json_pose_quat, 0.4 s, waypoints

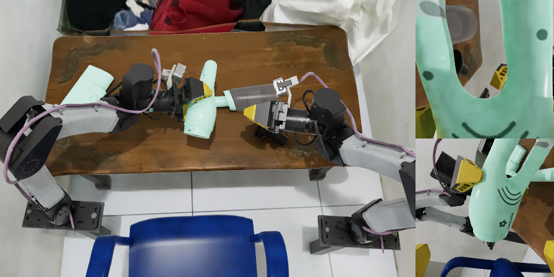R 239 -87 196, 15 98 -12, 36 -17 -92, 94. L 287 33 161, 17 -95 -26, 1 -26 97, 90. Camera -167 -9 1015, 38 3 -92, 6 -100 0
{"right": {"position": [0.239, -0.087, 0.196], "rotation": [0.638, -0.744, -0.088, -0.176], "gripper": 0.094}, "left": {"position": [0.287, 0.033, 0.161], "rotation": [0.606, 0.790, 0.058, 0.066], "gripper": 0.090}}

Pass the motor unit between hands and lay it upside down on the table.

{"right": {"position": [0.238, -0.071, 0.201], "rotation": [0.676, -0.706, -0.100, -0.184]}, "left": {"position": [0.304, 0.032, 0.196], "rotation": [0.667, 0.734, 0.069, 0.107], "gripper": 0.049}}
